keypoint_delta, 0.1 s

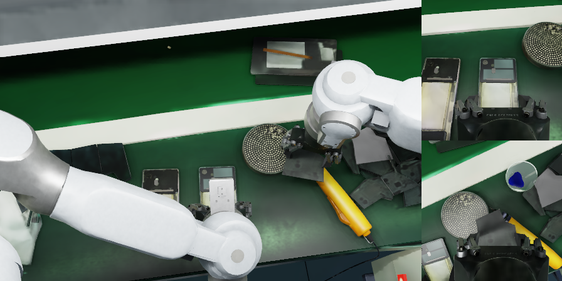R 188 924 316, 0 100 0, 96 0 -28, 66. L 16 992 243, -2 90 43, 100 0 5, 77. Camera 1002, 0 93 36, 100 0 0

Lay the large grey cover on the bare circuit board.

R501501499512501497488500503 L501499501487500500516501501
